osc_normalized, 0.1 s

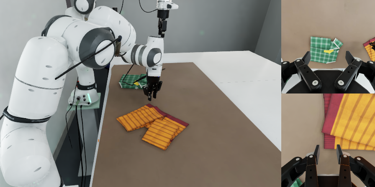R 430 86 64, -2 0 -100, -78 -63 1, 39. L 526 411 342, -4 -1 -100, 1 -100 1, 88. Camera 297 -800 595, 7 87 -49, 100 -8 0

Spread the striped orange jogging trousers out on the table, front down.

[-0.003, 0.015, -0.009, 0.000, 0.000, 0.000, 0.09, 0.000, 0.000, 0.000, 0.000, 0.000, 0.000, -1.00]
